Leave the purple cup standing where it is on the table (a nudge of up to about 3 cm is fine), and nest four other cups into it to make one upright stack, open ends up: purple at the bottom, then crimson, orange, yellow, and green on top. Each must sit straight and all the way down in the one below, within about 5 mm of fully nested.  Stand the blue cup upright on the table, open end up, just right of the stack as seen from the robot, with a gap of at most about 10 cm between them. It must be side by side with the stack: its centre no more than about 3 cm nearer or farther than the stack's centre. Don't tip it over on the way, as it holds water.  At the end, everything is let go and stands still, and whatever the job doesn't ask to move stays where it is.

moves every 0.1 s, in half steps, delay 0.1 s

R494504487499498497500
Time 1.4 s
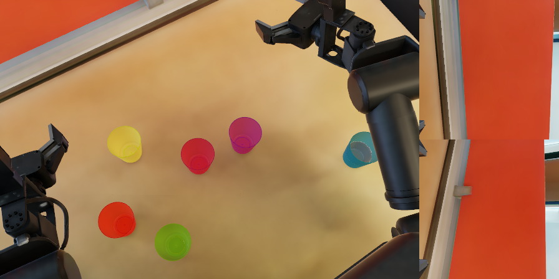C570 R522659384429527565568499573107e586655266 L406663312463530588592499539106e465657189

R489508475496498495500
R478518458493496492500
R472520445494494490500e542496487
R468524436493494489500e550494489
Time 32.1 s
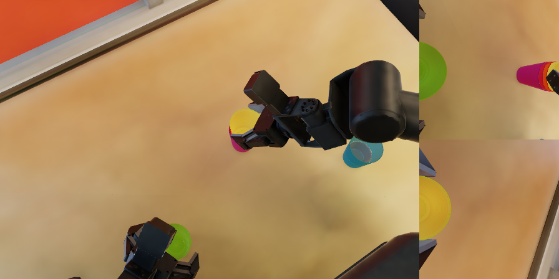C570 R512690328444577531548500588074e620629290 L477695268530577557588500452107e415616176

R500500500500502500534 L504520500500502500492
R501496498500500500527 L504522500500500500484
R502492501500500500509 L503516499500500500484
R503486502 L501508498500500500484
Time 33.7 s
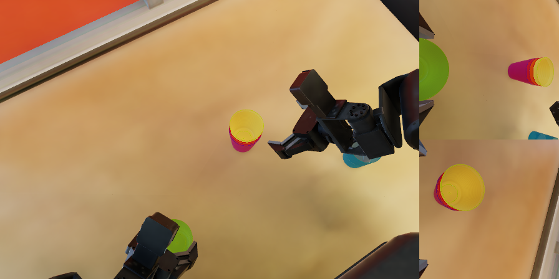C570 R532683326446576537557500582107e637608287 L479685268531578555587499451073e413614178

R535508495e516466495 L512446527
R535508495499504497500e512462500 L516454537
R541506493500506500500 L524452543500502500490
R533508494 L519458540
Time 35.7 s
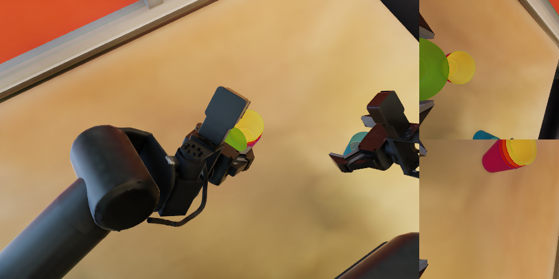C570 R567692321453577544568500574107e650597260 L505664310534577554584501445073e429623229

R538508501500506500500e504502461 L532498553
R535510499501506498500 L526496543
R529508502 L521500535
R528508500500504500500 L521500535
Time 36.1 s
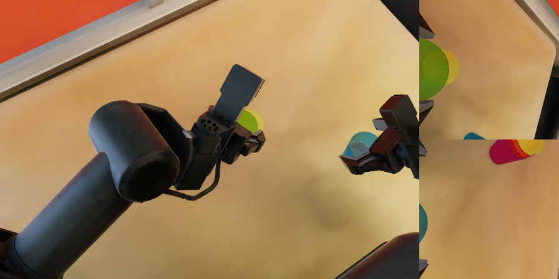C570 R572693321454576545569500572107e651597254 L510665319535577553583500445073e435623236

R529508498 L522498533500502500490
R522504501500504500500 L516500528
R517504503 L511500520
R515502502 L510500515
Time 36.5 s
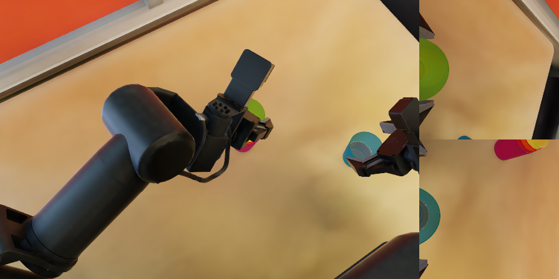C570 R577695321454577545571500570107e651596252 L513665325536577553583500444073e439622240

R512502502 L510500515
R512502502503504499500 L511500513
R512502502 L509500512e500484512
R512504500 L508500514501502498490e500482512
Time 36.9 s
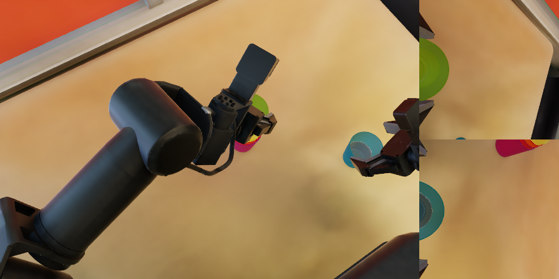C570 R579695321455576547572500570107e651596250 L515666327536577553583500444073e441621242

R512504500 L506500513
R507502499 L503500506
R504502500 L503498502
hold
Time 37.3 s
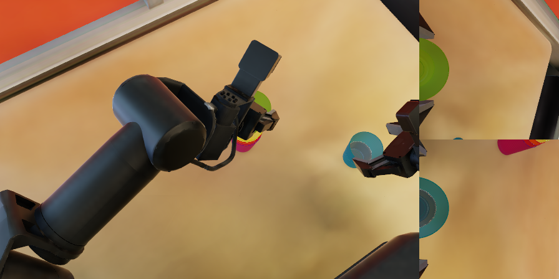C570 R580695320455576547572500570107e651596250 L516666329536577553583500444073e441620243

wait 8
L499522502
L498544503
L498562496
L498562495
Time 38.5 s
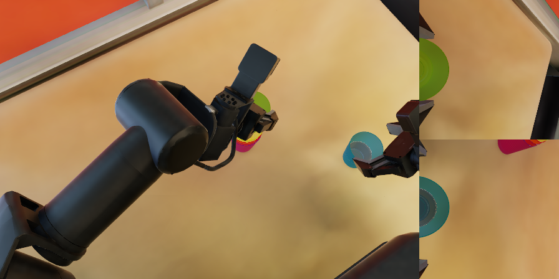C570 R580696321455576547572500569107e651596250 L516672330537576554582500443073e442621243

L498546496
L498536496
L498532496
L498534495
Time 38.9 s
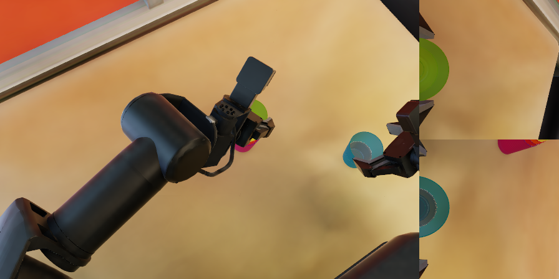C570 R580696321455576547572500569107e651596250 L516680330537576553582500443073e442624241

L498528496
L497522498
L499516497
L499516497
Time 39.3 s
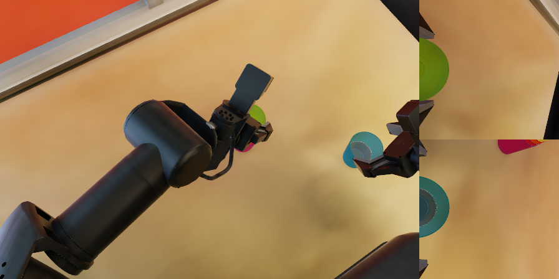C570 R580696321455576547572500569107e651596250 L516684329536576553583500443073e443625241

L501518498
L501518498
L502514497
L499508497
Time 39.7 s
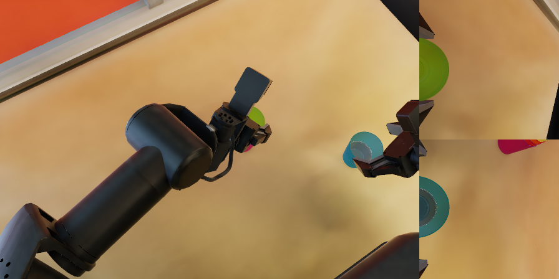C570 R580696321455576547572500569107e651596250 L516686329536576553583500444073e443626240

L501504498
hold
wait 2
R498510499498500499492 L501502498500500500534
R497522501498500499492 L498500499500500500534
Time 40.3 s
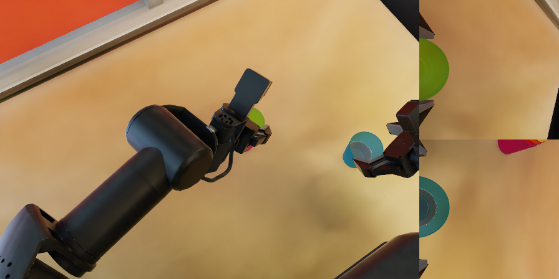C570 R580696320456576547572499569105e651597250 L516687329536576553583500444080e443626240

R496520500500500500484 L500496500500500500526
R497514501500500500484 L500492500499500502509
R498508499500500500484 L498488499
R497502501500500500484 L501480503
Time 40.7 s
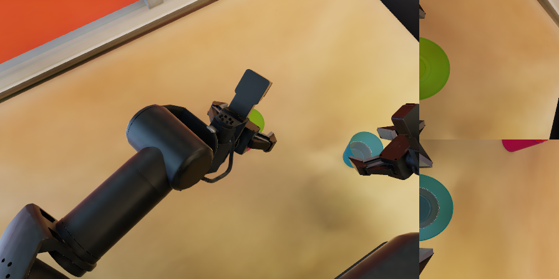C570 R580699320456577547572499569085e650598251 L516686329536577552582500443107e443626241

R497500501499500502484 L496474502
R497500501500500500484 L490470501
R500498500500500500484 L481466501
R498496499500500500484 L477466501
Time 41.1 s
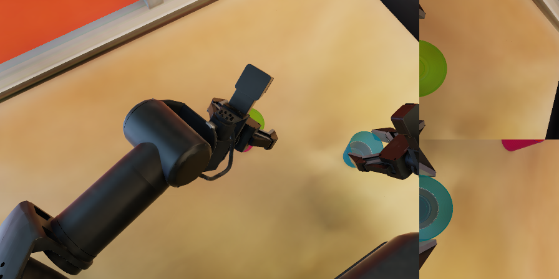C570 R580700321456577547573499569074e650598251 L515681328536577552582500443107e442624241

R498484499500498500492 L472468500
R497474501500498500492 L469472498
R492460507500500500492 L465476496
R482452511 L466478495
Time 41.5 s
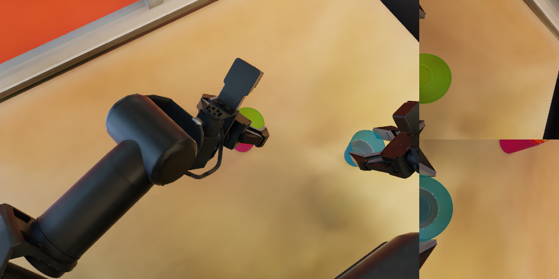C570 R579695320456577546572500569074e651597252 L509676328536577552582500443107e437622239

R463456525 L465482496
R448468535 L465486496
R456478528e494520527 L476490498
R454486529e491524532 L477492496
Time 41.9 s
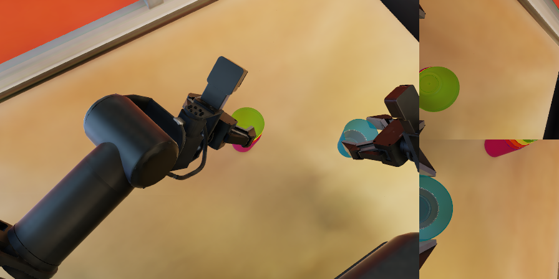C570 R571689326456577547572499569074e650597257 L503674327536577553583500444107e433620236

R445494533501498503490 L472490496
R454492529 L473492499
R456496528 L475492500
R445500533 L471494495
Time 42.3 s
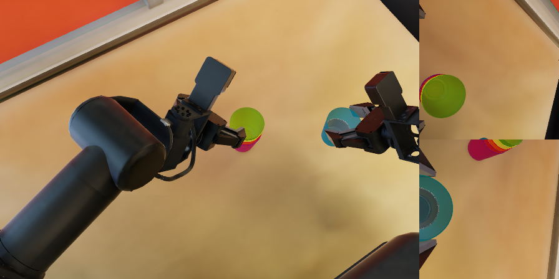C570 R563689330455577546572500569074e648601266 L499674326536577552582500443107e430619234

R454496529 L474496497
R454496529 L476496498
R445500533 L472496496
R455496530503496499490 L474498497
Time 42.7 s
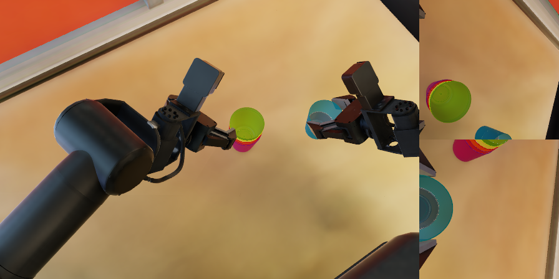C570 R552689336455577546572501569074e643603277 L493673325536577553582500443107e427618232

R456500533 L475500495
R449508533e469562515 L475502495
R453500531e472562505 L474502497
R463506525 L481502496
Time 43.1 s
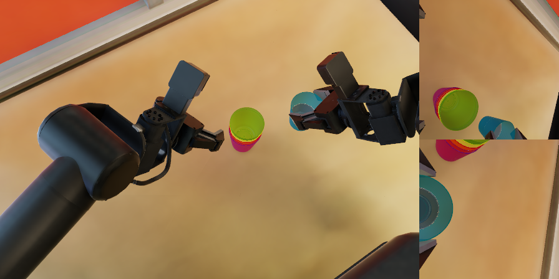C570 R544690341455577545571500571074e638609284 L488674324536577553583500444107e425617229

R476520518 L483502497
R479526509 L483504497
R482518508 L485502498
R486514508 L488500498
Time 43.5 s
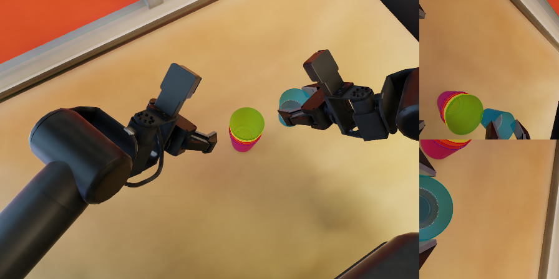C570 R540695344455576546571499570074e634617284 L486675323536577553582500443107e424616228

R490510506 L491500500
R494510503 L494500499
R497512501 L491502500
R497514501 L489502499
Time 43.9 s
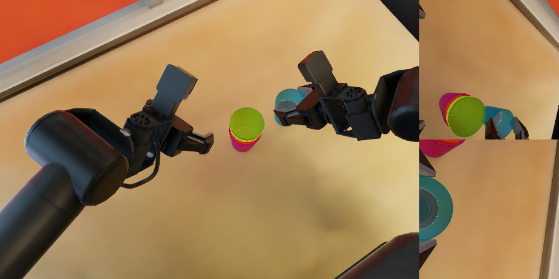C570 R539697345455577546571499570074e632620283 L484675323536577553582500443107e423616227

R497514501 L489504499
R497508501 L491502500
R497504501 L494502499
R496500502 L496500500
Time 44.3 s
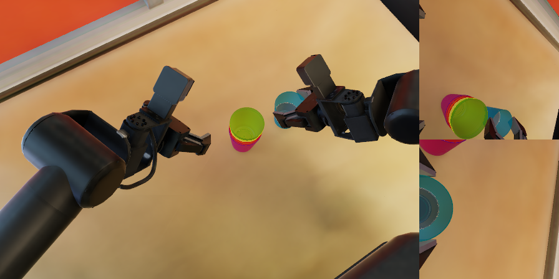C570 R539699345455577546571499570074e632622283 L483676323536577553582500443107e423616226

hold
hold
hold
R497498501499498502534
R498498499499498502534
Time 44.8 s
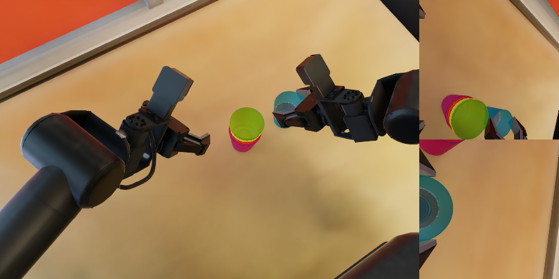C570 R538699345454576545570500571080e631622283 L483676323536577553582500443107e422616226

R502494501500500500527
R503492499501500498509
R503480499
R502472497
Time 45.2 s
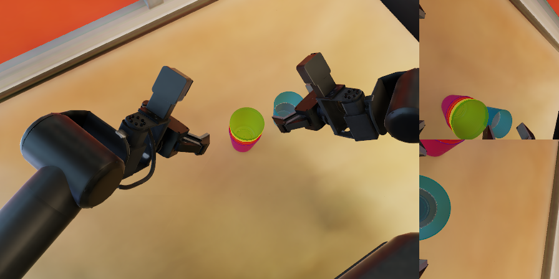C570 R538697345455576546571500571107e632620284 L483676323536577553583500443107e422616226

R505454496
R507442492
R517430487
R524428477
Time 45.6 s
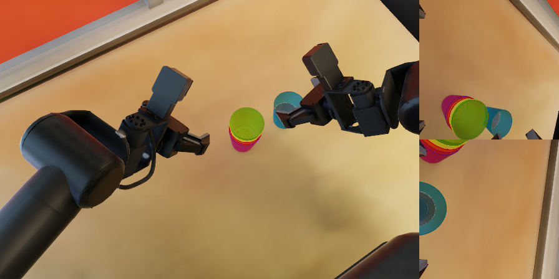C570 R540686344455576546571500570107e636612285 L483676323536577553583500443107e422616226

R523448476
R519472479e518458492
R512492484e510490490
R504498493
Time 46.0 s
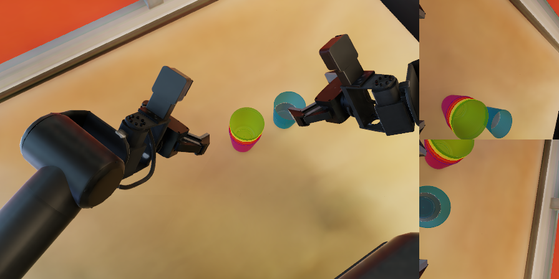C570 R544678341455576547571499571107e640601286 L483676323536577553583500443107e422616226

R500502496
hold
R499502497
R499502497
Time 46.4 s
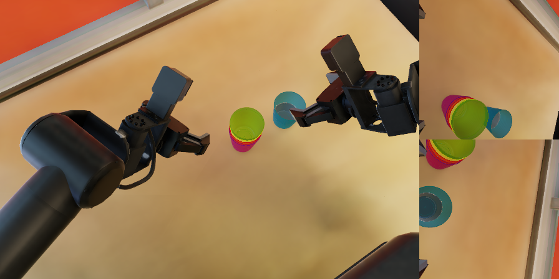C570 R544678340455576546571499571107e640601285 L483676323536577553583500443107e422616226

R499500497
hold
hold
hold
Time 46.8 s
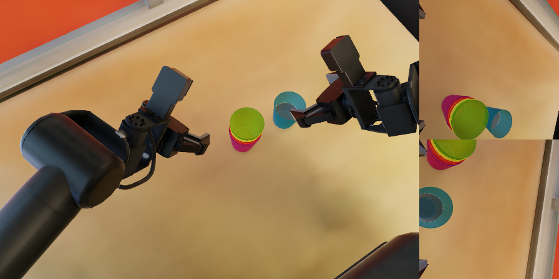C570 R544678340455576546571499571107e640601285 L483676323536577553583500443107e422616226

hold
hold
hold
hold
